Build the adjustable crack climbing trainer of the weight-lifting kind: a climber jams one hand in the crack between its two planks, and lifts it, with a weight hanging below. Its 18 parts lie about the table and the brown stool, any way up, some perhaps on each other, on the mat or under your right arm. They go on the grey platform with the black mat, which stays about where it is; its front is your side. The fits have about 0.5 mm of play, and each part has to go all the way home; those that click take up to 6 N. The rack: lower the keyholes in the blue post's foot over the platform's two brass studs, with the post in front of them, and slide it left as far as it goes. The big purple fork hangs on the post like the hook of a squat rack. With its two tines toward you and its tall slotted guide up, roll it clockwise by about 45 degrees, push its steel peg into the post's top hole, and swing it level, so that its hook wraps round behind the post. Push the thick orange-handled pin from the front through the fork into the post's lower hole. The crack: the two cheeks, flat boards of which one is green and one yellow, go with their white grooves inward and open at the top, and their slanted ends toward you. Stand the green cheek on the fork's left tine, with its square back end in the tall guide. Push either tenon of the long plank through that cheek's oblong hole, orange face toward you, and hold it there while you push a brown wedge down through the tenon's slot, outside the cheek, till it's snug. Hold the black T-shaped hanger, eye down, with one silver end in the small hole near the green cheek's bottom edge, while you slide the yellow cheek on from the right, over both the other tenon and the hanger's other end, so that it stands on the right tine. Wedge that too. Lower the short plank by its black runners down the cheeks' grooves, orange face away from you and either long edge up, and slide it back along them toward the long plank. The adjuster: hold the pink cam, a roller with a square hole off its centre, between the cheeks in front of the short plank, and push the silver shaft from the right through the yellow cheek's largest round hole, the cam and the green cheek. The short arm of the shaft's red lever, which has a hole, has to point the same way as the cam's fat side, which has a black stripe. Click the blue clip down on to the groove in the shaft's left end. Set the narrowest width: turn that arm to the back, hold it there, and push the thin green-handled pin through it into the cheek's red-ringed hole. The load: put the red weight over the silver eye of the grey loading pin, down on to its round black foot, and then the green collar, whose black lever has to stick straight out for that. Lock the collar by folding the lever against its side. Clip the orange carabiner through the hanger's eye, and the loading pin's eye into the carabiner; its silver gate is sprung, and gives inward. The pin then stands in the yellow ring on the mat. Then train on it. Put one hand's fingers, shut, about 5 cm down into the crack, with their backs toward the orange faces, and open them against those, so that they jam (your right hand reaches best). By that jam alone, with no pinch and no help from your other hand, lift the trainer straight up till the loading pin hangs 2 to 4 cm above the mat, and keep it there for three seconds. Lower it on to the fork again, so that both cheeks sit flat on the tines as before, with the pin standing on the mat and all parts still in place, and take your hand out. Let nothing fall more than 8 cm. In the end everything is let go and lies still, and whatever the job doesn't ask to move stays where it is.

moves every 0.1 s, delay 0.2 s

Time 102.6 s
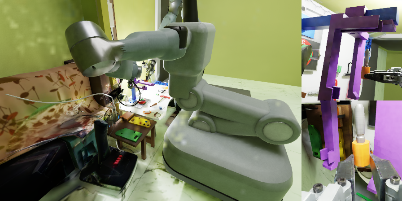C527 R492589511471575441534566567017e553451560 L468578492491546588514413547101e466510341

R490506493498503501490e508519518
R491504494498502501490
R493502495498501502490
R494502497
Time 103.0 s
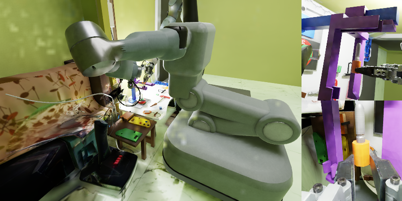C527 R487592508467573440536568564017e553457565 L468578492491546588514413547101e466510341

R495502496498501501490e509514513
R494502496e512516515
R495502496498502501490
R495501497
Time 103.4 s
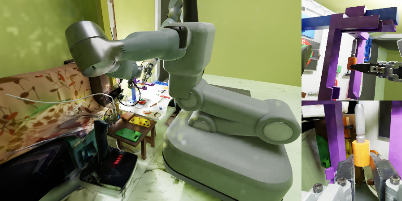C527 R485594507465571439536570562017e554461568 L468578492491546588514413547101e466510341

R498501498
Re506505505
Re507505505
hold
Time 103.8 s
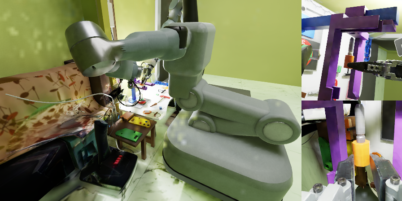C527 R484594506464570439536571560017e555464570 L468578492491546588514413547101e466510341

hold
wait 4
R498500501
R496501502
R495501502
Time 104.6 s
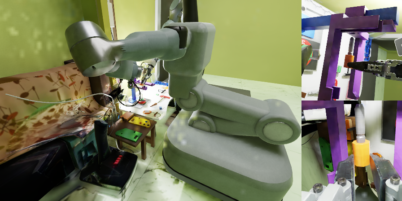C527 R484594506464570439536571560017e556465571 L468578492491546588514413547101e466510341

R496500502e508510508
R496500502e511511509
R494499503
R494499502
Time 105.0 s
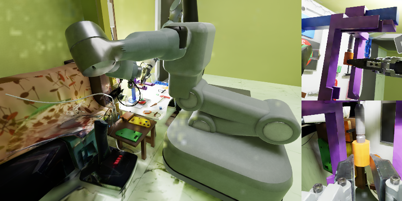C527 R482595507464570439536571560017e557467573 L468578492491546588514413547101e466510341

R496500502
Re503504503
Re503504503
hold
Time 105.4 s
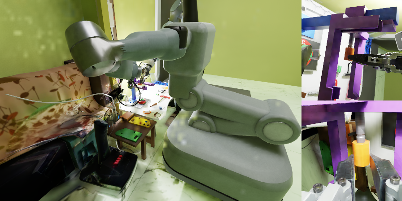C527 R481594508464570439536571560017e558468574 L468578492491546588514413547101e466510341

hold
hold
R498500502
R496500503
R494500504
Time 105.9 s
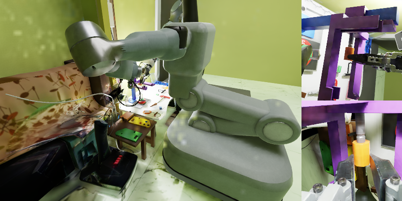C527 R481594508464570439536571560017e559469574 L468578492491546588514413547101e466510341

R493500504e502507504
R492500505e503508505
R492499505
R495499503500500501514
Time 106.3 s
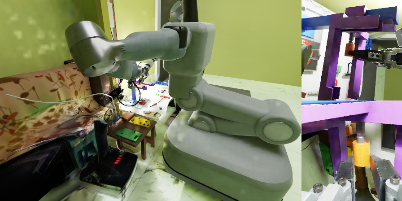C527 R479594509464570439536571560017e559470575 L468578492491546588514413547101e466510341

R497500501500500501508
R498500501500500500506
hold
hold
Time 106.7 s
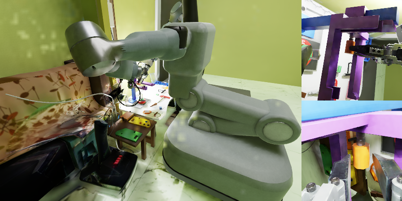C527 R477594510464570439536571560025e559471575 L468578492491546588514413547101e466510341

hold
R502495503
R504491507
R508483514
R512478519
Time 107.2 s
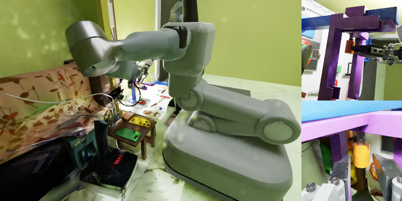C527 R478593511464570439536571560025e560471575 L468578492491546588514413547101e466510341

R505479514504494505540e523491498
R498482506507487508540
R495484501508485509540
R493486502509485509540
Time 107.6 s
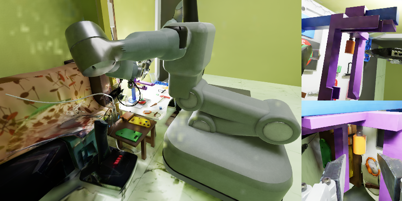C527 R481586516466571439529570565045e568467575 L468578492491546588514413547101e466510341

R494488501508485509535e489483489
R493489502508485509523e486480486
R496494504509485508509
R495495504509485509500
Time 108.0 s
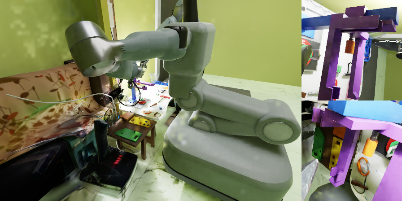C527 R479581516470574440504564577096e567463572 L468578492491546588514413547101e466510341

R494495502509485509500e489487489
R494495501509485509500e487484486
R496498502509485509500
R496499503508485509500
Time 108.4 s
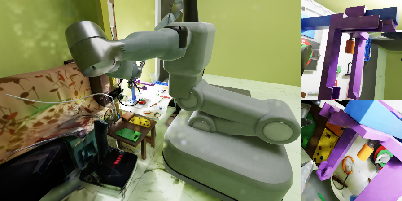C527 R477579517473578444478552583101e563458568 L468578492491546588514413547101e466510341

R495498502508485509500
R494498502508485509500
R494499501509485508500e493494494
R494501501509485508500
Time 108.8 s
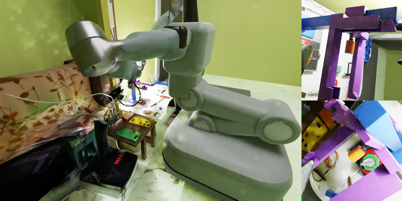C527 R476579519475582448454537581101e560456566 L468578492491546588514413547101e466510341

R495502500508485509500
R496504501508485509500
R497507500508485508500
R497508500507486507500
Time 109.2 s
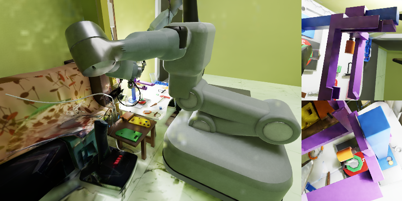C527 R473580520475585454433520572101e558454564 L468578492491546588514413547101e466510341

R498506499505491505500
R498504499503494504500
R499505499503493503500
R499506500504493503500
